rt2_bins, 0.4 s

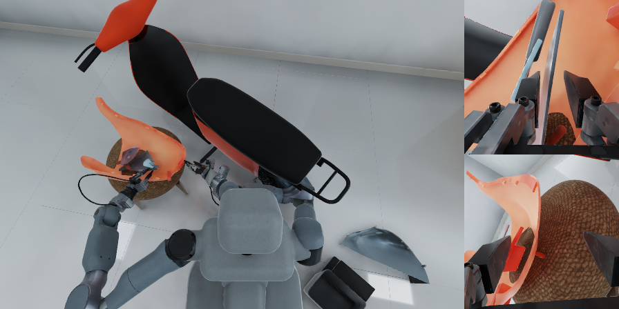R 445 274 474, 65 72 -25, 30 -54 -79, 70. L 391 468 496, 87 -39 -29, -46 -47 -76, 22. Camera -104 29 1587, 47 2 -88, 0 -100 -2

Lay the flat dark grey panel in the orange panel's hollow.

0 112 113 125 128 128 128 79 130 128 123 171 160 119 160
